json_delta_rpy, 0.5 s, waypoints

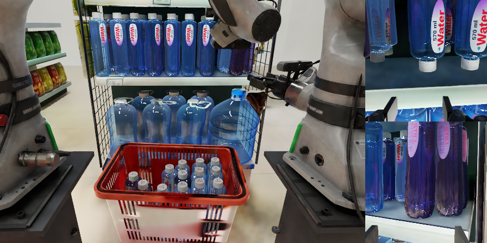R 442 -311 558, 91 39 11, 39 -92 0, 89. L 448 -152 784, 98 13 14, -13 99 0, 58. Camera -424 -1 735, 92 -3 -39, -3 -100 1

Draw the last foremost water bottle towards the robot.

{"right": {"position": {"x": 0.0, "y": -0.1, "z": 0.2}, "rotation": {"roll": -0.1, "pitch": 0.1, "yaw": 0.0}}, "left": {"position": {"x": -7.8, "y": 4.0, "z": -9.7}, "rotation": {"roll": -0.3, "pitch": 1.0, "yaw": 0.9}, "grip": 1.00}}
